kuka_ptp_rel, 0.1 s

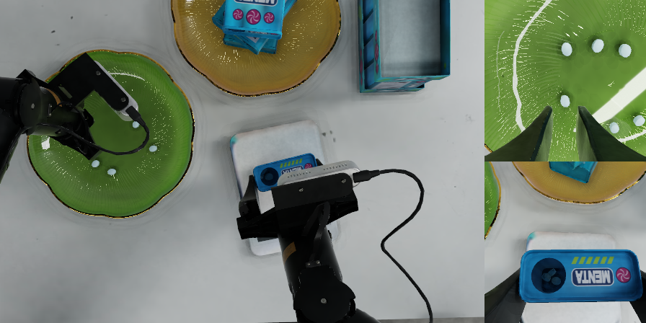R joints 58 87 -45 -55 35 86, 269 -70 116, 62 11 -78, 21 -98 3, 80. L joints -9 112 -74 -4 56 42, 362 222 48, 1 -3 -100, -76 -65 1, 19. Camera 288 -29 805, 0 2 -100, -4 -100 -2

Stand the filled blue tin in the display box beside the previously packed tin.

R: PTP_REL {A1 -3.64, A2 -1.87, A3 -1.84, A4 4.09, A5 1.19, A6 -6.56}
R: GRIP(73.4)
L: GRIP(19.5)
